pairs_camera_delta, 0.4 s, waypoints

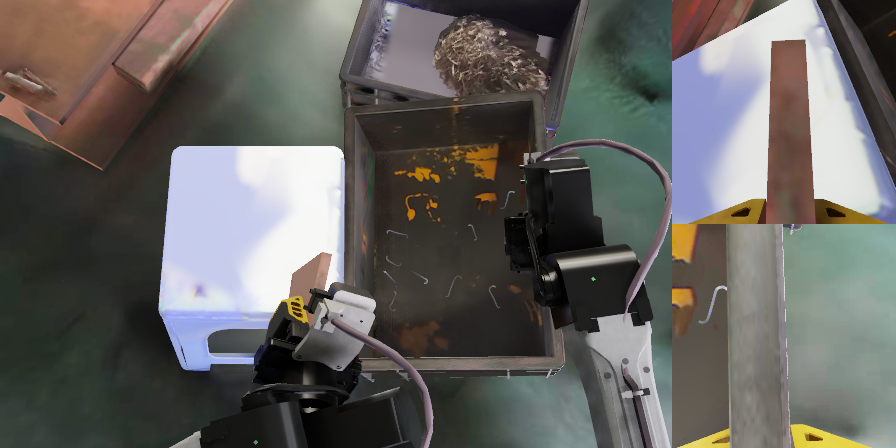R 249 6 899, 17 -19 97, 98 -5 -18, 13. L -31 90 793, -4 -66 75, 91 29 30, 14. Camera 1102, -3 -34 -94

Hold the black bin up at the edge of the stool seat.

R: position x=+0 y=-4 z=-9 rotation rx=-0.3 ry=+0.2 rz=-0.1 grip=-13 | L: position x=-1 y=-1 z=+1 rotation rx=+0.9 ry=-1.0 rz=-0.1 grip=-6
